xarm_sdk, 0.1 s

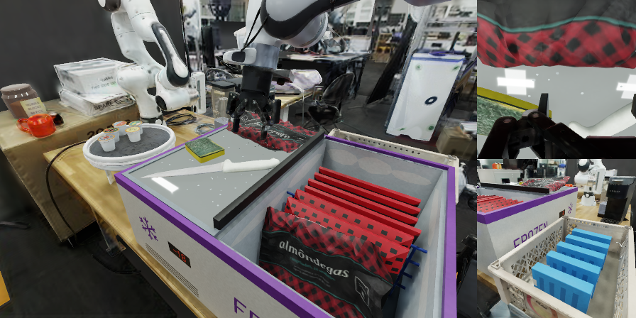R 685 257 298, -7 22 -97, -96 -28 0, 84. Camera 258 629 553, 68 -53 -50, -62 -78 -1
arm.set_servo_cartesian([685.3, 257.1, 297.9, 180.0, 13.5, -73.9])
arm.set_gripper_position(818)

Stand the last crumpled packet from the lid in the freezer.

arm.set_servo_cartesian([688.8, 259.3, 307.0, 179.5, 12.2, -73.5])
arm.set_gripper_position(815)
